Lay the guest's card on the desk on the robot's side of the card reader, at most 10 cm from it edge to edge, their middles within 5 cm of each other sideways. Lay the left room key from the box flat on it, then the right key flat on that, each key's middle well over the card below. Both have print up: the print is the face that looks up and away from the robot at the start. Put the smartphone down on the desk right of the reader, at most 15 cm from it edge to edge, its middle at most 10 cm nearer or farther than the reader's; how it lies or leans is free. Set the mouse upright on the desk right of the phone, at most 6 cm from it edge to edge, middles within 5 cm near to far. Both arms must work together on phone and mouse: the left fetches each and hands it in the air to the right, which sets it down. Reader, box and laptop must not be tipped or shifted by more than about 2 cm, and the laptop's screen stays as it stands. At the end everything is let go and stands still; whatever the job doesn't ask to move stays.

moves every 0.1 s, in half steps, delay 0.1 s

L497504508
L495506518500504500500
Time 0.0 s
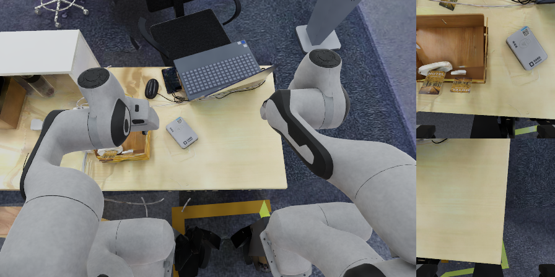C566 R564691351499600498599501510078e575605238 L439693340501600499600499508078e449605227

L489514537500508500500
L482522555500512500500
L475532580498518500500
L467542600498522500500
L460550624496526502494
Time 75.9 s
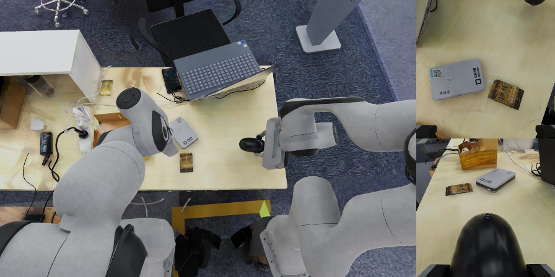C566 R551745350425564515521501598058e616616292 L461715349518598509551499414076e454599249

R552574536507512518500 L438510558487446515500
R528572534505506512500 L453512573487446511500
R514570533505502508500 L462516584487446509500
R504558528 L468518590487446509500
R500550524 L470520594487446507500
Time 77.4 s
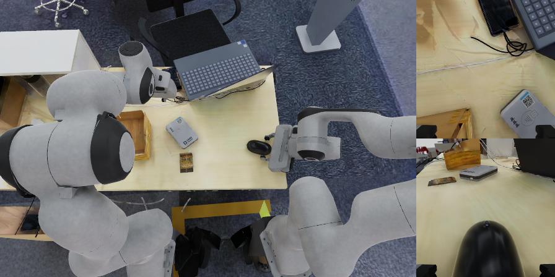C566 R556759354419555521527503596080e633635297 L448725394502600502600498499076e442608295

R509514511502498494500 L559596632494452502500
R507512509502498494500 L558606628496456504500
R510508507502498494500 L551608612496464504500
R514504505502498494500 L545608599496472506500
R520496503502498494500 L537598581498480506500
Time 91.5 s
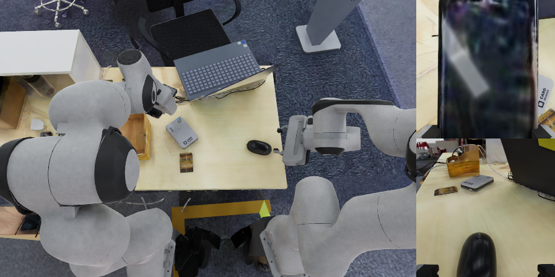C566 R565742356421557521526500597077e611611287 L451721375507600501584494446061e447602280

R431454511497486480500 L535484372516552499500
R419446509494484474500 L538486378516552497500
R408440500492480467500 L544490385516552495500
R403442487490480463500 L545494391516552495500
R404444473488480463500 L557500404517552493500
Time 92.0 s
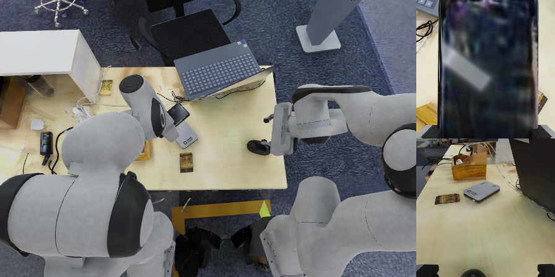C566 R548730361426566512513496599077e598605285 L460722357514599505560495420061e454599263

R406442466490482463500 L564506414515552491500
R409436458496484466500 L579516427513552489500
R413428452500486470500 L588522440511550487500
R421426447504488474500 L591528454511548487500
R430426443506490476500 L591532464509544487500
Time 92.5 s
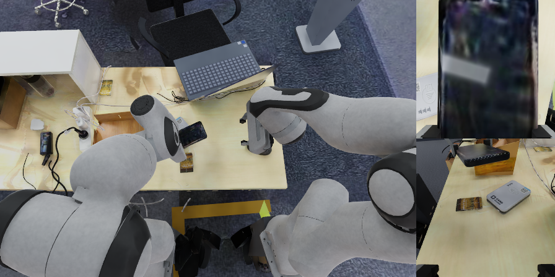C566 R526721353441580495496503600077e589601277 L477725345524597506530498405061e454599257

R445436448507494480500 L580534475507538488500
R457444455509496485500 L567534480503532490500
R474456466509500489500 L549526489503524492500
R488466475509502491500 L538518497500518494500
R503476486507504492500 L522508501500510496500
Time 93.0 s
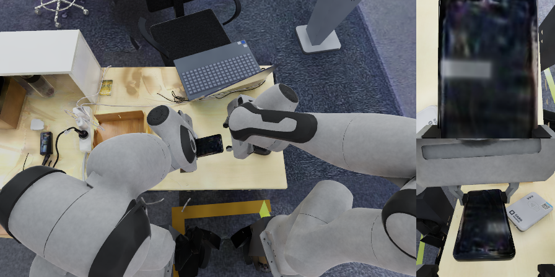C566 R514713344449585492490503599077e591601269 L489730341530595502510500400061e454599263

R512482495506504494500e511504463 L512502503
R516486499506504496500 L504498502
R518488499506504498500
R516488499506504498500
R514488497504504498500
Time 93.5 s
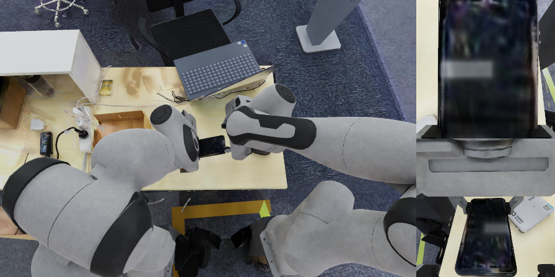C566 R514712344450586493490503599077e591601268 L491731342531595502507499400061e455599265

R514488499506504498500 L502498498
R514488499506504498500
R514488499506504498500
R514488499506504498500
R514488499506504498500
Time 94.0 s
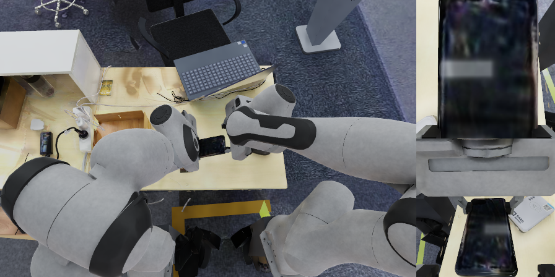C566 R514712344450586493490503599077e591601267 L491731342531595502508499400061e454599265

R512488499504504498500
R510490499
R504494498
hold
hold
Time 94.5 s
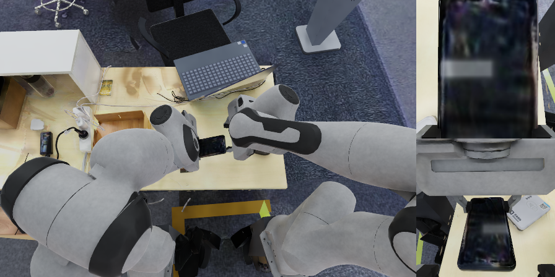C566 R515710343450586495491501600077e592601264 L491731342531595502508499400061e454599265

hold
hold
hold
hold
hold
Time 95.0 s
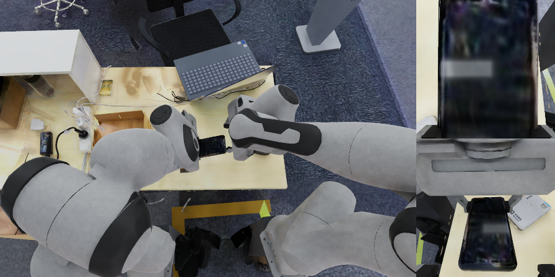C566 R515710343450587495492501600077e592601264 L491731342531595502508499400061e454599265

hold
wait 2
R498508502
R494514500
R482530497
R472546494
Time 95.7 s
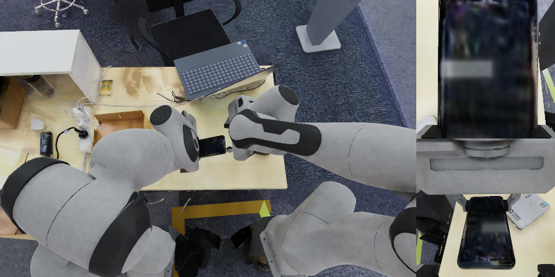C566 R516711343451587496492500600077e591601266 L491731341531595502508499400061e454599265

R464558496500498502500
R466562498
R472558504
R477546509
R479536515
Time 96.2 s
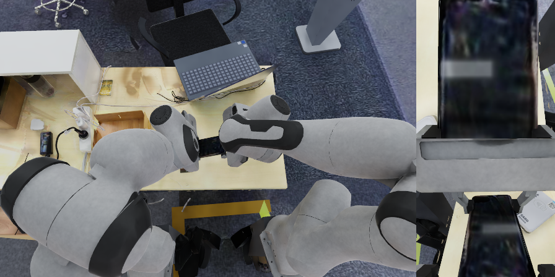C566 R511719340450587495492501600077e586600272 L491731341531595502508499400061e454599265

R479528517
R479526517
R481526517
R483524517
R483522517
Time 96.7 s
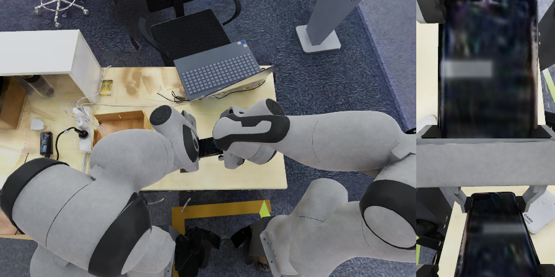C566 R509723340450587495492501600077e581599277 L491731341531595502508500400061e454599265

R483520517
R485516517
R489512515
R491510515
R491506515
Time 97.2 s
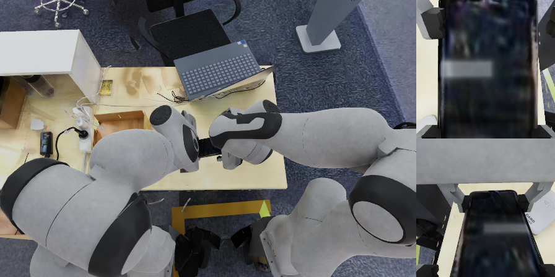C566 R508725340451587495492502600077e578599278 L491731341531595502508500400061e454599265

R491506515504500500494
R491506515504500500494
R491506513504500502489
R489506507502498502489
R491506509502498502494
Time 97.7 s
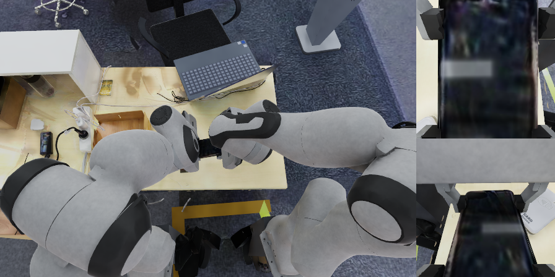C566 R508725341451587496493500600061e578599279 L491731341531595502507500400061e454599265

R491506507500498502489 L498498504
R491506507500498502494 L498498504
R491506507500498502494 L498498504
R491506507500498502494 L498498504
R491506507500498502504 L498498504
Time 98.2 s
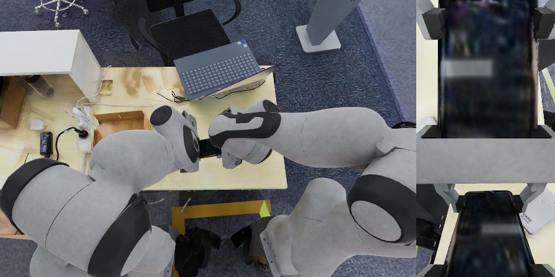C566 R508725341451587496493500600061e577599279 L491731341531595502507500400061e454599265

R491506507 L498498504
R492506505
R494504504
R498504504 L504498500
R498504504 L506498500
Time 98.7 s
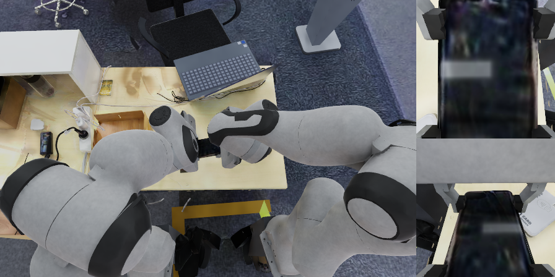C566 R507725342450586496492500600061e576599280 L490731341531595503508500400061e454599265

R498504504 L506498500
R498504504 L506498500
R498504504 L506498500498500498518
R498504502 L506498500498500498518
R498502502 L506498500498500498514
R496498504 L502502494
R496494504 L501506492
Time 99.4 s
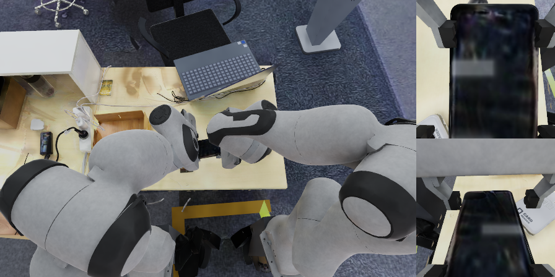C566 R507727342451587496492500600061e575599280 L491730342531595504509501400077e454599264

R496490504 L501508492
R496490502 L501508490
R496490502 L501508490
R496490502 L501508490
R496490502 L501508490
R496490502 L501508490
R496490502 L501508492
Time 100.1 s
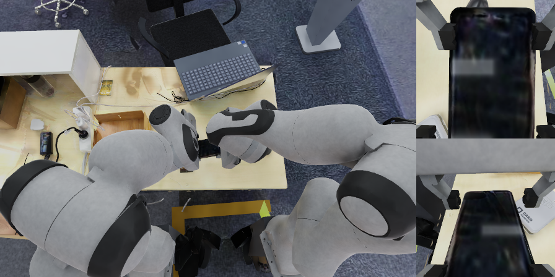C566 R507727342451587496492500600061e574599280 L491730342532595503509500400077e454599264

R504492504 L496502494
R512496505 L494494496
R525506510500502506500 L490480495
R533512512499506508500 L484466497
R541526519501510512500 L478452497
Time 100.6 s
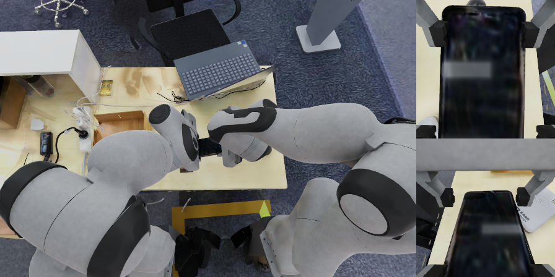C566 R509727344449586497493500600061e574599281 L491728342533594502508499400077e453599262

R545538521501514514500 L472444496
R544552525501520516500 L470444492
R542560529503524520500 L471446490
R534570534503526522500 L473458488502500506500
R528576536503528522500 L477470488502500506500
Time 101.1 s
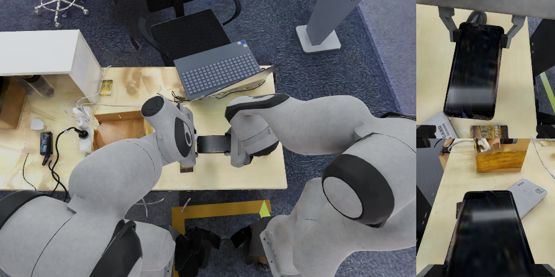C566 R517735348437577506508499600061e567601286 L488719342534594502508499400077e451599252

R524586538503528520500 L481484489502500506500
R524596538503526516500 L485494491
R524602534501520512500 L487500491
R522604528499516508500 L486504493
R517600519498510504500 L486504495
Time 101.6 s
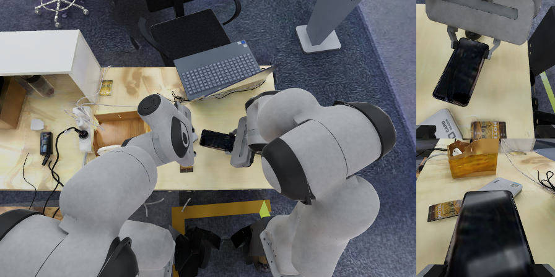C566 R520747354428567520524498597061e546607295 L488716342534594503509500400077e451599247

R511594509494504500500 L488504495
R508578501494502498500e436560554 L488504495
R506562496492500497500e459546543 L488504495
R505542492494500500500 L488504495
R505528490494500502500 L488504495
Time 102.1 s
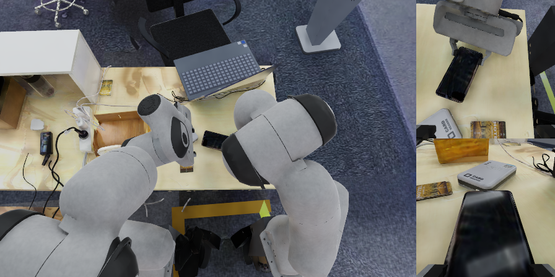C566 R521759357429567521526497597061e532617303 L487716341533594503509500400077e451599247

R505520488494502502500 L490502495
R505514486494502502500 L492500497
R505512484494502502500 L496500500
R503512484494502502500
R505512484494502502518
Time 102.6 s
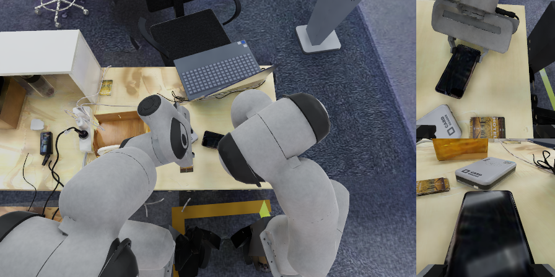C566 R521760358429567521526497597061e531619304 L486717341531595502508500400077e451599247

R505512484494502502518
R505512482494502502514
R505514480494502500500
R507514480494502500500
R507514480492502499500
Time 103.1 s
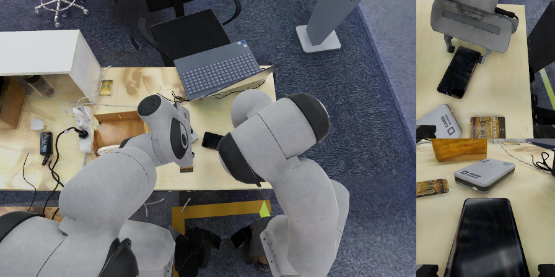C566 R520760358428566522526497596077e531619304 L486717341531595502508500400077e451599247

R507514478492500499500
R507514478492500499500
R507514478492500499500
R507514478492500499500
R507514478492500499500
R507512480492500499500
R511506483494500500500
R511498487
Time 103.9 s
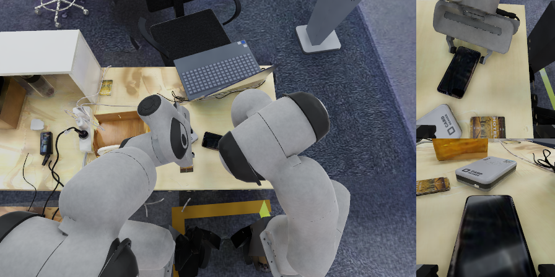C566 R521761357429567521527498596077e531619305 L486717341531595502508500400077e451599247

R517486487
R521476485
R527456486
R533436488
R535422490
